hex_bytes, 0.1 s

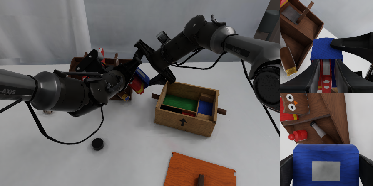R -1 366 498, -66 71 24, 68 70 -23, 81. L -48 338 451, 26 42 87, 74 -67 11, 21. Camera 485, -1 67 74, 100 1 0

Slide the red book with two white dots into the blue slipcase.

8008008008008008009A97D47F878A7FC7F17F1CAE
